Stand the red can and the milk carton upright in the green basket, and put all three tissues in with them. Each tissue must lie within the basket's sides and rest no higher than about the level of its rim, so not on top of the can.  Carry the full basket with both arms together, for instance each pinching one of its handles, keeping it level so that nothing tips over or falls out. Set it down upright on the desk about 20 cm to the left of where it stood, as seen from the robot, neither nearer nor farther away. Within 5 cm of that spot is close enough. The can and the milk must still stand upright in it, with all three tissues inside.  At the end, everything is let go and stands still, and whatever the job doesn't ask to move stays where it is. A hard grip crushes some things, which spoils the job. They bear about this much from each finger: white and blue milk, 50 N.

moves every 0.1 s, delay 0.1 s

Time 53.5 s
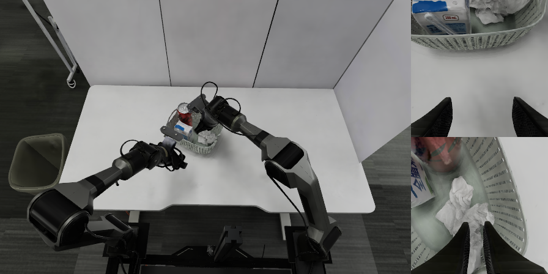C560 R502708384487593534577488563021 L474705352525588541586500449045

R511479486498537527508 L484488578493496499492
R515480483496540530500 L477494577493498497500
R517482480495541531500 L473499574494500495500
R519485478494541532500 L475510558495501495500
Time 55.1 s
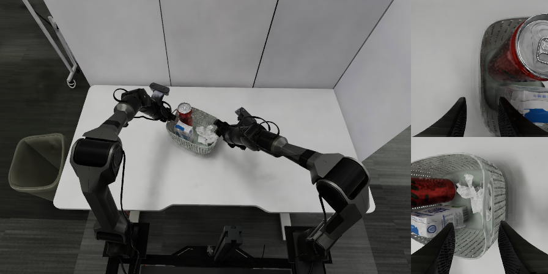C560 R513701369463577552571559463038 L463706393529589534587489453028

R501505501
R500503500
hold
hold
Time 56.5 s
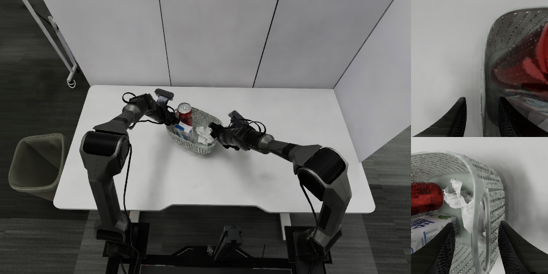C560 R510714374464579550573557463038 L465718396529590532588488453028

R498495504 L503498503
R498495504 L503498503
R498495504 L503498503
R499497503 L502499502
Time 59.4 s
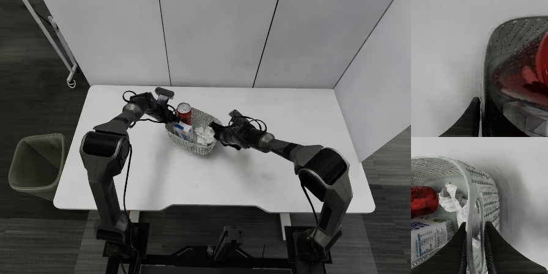C560 R511712374466581548574554460012 L465716396528590532588489454003

R495484507504500504500 L502486505504500499500
R496487506503500503500 L502490504
R496491504502500503500 L502495502
R497494503 L502499500
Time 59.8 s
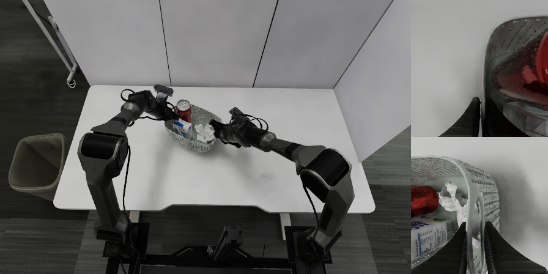C560 R511709375465579550574556463012 L465712397528589535588490454003

R497496502 L502501500
R497497502 L502501499
R497497502 L502501499
R494492502 L499496499
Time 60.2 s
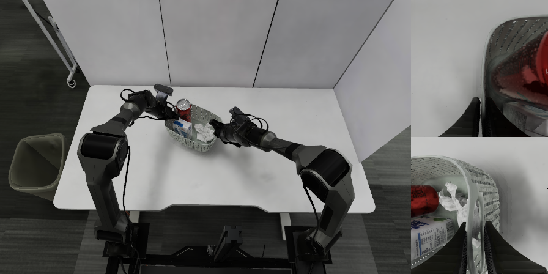C560 R511709375465579550574556463012 L465712397528589535588490454003

R491487501 L495492499
R483483501 L486488499
R475482499 L479487498
R466485498 L470491497
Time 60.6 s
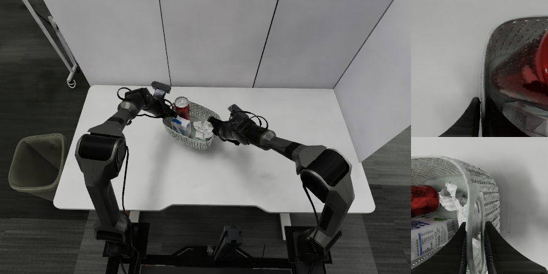C560 R508706376464579550574557463012 L462708398529588537588490454003

R461490498 L464495496
R455494498 L458500496
R452497497 L455503496497501501500
R450498498 L453505496497501501500
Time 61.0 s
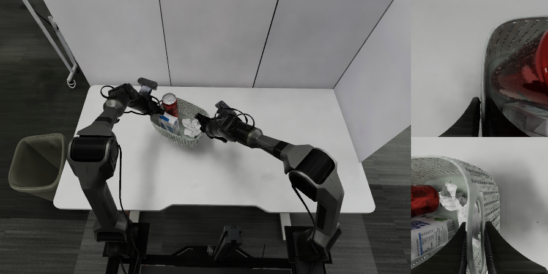C560 R496702377464578551573557463012 L450705399528588538588491454003

R450499497 L453506495497500500500
R451500497 L454508494496500499500
R453501497 L455510493495500499500
R456504497 L459514493495501498500
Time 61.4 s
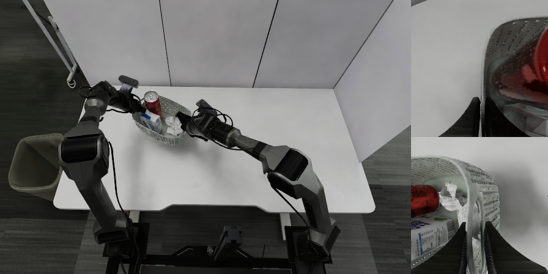C560 R479701377463578551572559463012 L433703400527588540589494454003

R460506496 L462517493494500498500
R466512496 L469522493494501498500
R471516496 L473527492494500497500
R479520496 L481531492494500497500
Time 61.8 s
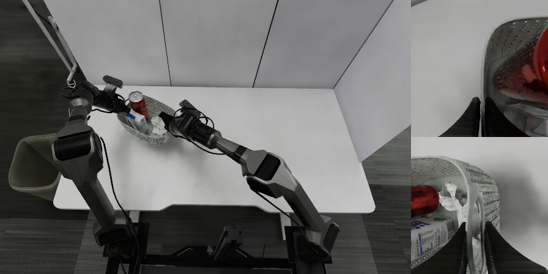C560 R465703378463578551571559462012 L419704401526588540588495454003

R485522496 L488533492494500497500
R493522498 L495533493494500497500
R497522498 L500532493495500497500
R500521498501499497500 L502531491494499496500
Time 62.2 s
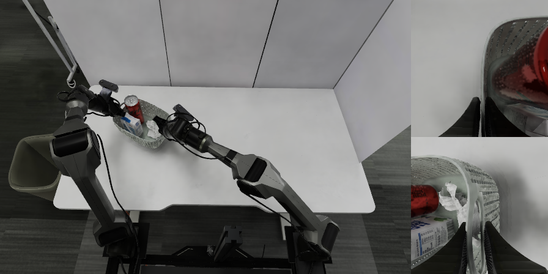C560 R460710378463578550571559461012 L415710401526588539588495453003

R500520498 L502531490494499496500
R500515497 L502526490494499497500
R501510498501499498500 L502520490494499497500
R501506498502499497500 L502516490494499497500
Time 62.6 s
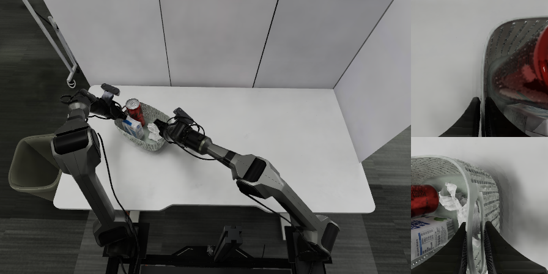C560 R460714378463578550571559461012 L415715401527588539588494452003

R501505498502499497500 L503515490494498497500
R501505498501499497500 L503515490494498497500
R501505498501499497500 L503515490494499497500
R501505498501499497500 L502515490495499497500
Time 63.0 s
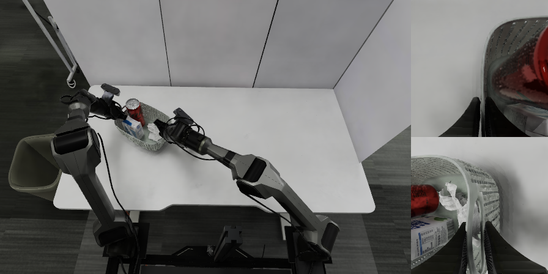C560 R460714378463578550571559461012 L415715401527588539588495452003

R501505498501499498500 L502514490495499497500
R501504498 L503512491495499497500
R501504499 L503511493496500498500
R501504499 L503511493496500498500
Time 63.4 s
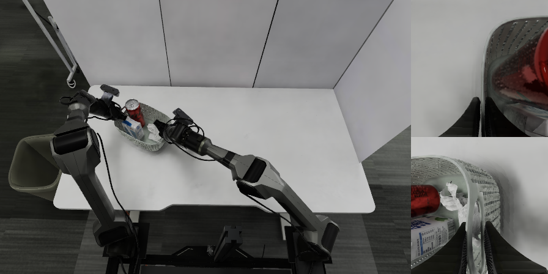C560 R460714377463578551572559462013 L414716401527588539588493453003

R501504499 L503510493496500498500
R501504499 L503510493496500498500
R501504499 L503510493496500499500
R501503499 L503509494496500499500
R501503499 L503509494496500498500
R501503499 L503509494496500498500
R501503499 L503509494496500499500
R501503499 L503509494496500499500
R501503499 L503509494496500498500
R501503499 L503509494496500498500
R501502499 L503509494496500499500
R501503499 L503509494496500499500
R501502499 L503509494496500499500
R501502500 L503508494497500499500
R501502500 L503508494497500499500
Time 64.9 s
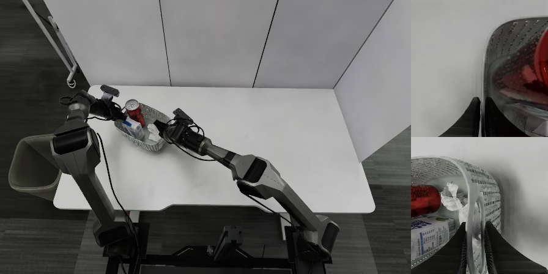C560 R460714377463578551572559463013 L414716400527588538588493454003

R501502500 L503508494497501499500
R501502500500500499540 L503508495497501499522
R500502500500500499540 L503508495497501499522
R503504499499500498529 L501503498499501500513
R509508500498501495509 L493497503
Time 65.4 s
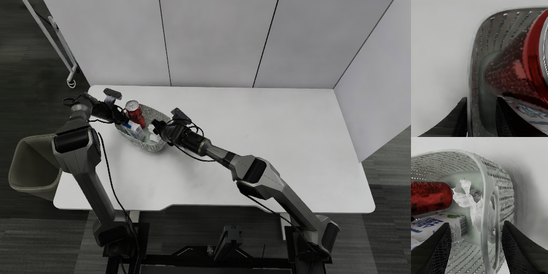C560 R457712377459575552570562465049 L417719398531589533587487453023

R511510501498502495500 L493496503502499502500
R510509501498501495500 L493496503502499502500
R507507501498501497500 L493497503
R505505501 L494497503
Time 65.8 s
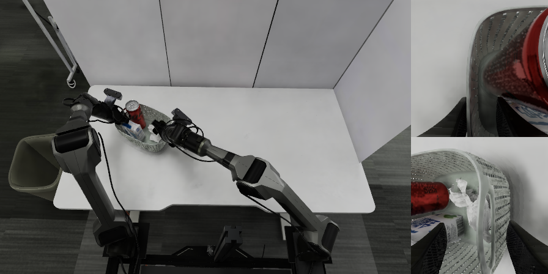C560 R458713377462577552571560464053 L417719398531589533587487453024

R508493499 L489485502
R513481498 L484474500
R516472492 L482465496
R516465488 L483461492
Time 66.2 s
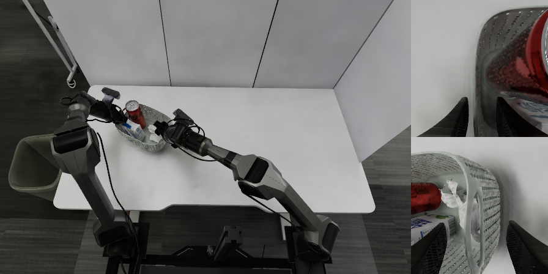C560 R461712375464579550573557463053 L415717397531589533587487453024

R521467479 L483463483
R524470473 L481467476
R524475472 L481473473
R521478472502500503500 L482480472
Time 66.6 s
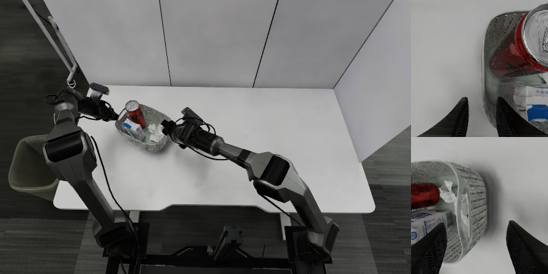C560 R470703369465579550573556461053 L409706392530589535588488454024

R511484482502499502500 L489488481
R502489491502499502500 L494493490
R497493497 L498496496
R497495498 L499497498
